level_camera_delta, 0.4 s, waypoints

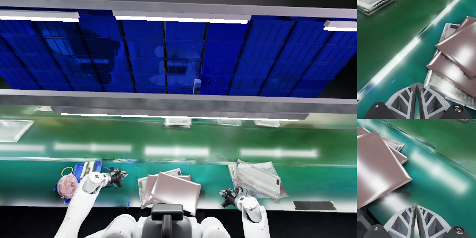R 315 1064 319, -41 73 55, 76 -5 65, 0. L -342 1054 435, 51 71 49, 60 11 -79, 0. Camera 1259, 2 73 68, 100 -3 0

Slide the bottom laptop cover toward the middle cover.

R487516500497493496500 L518519500497512505500
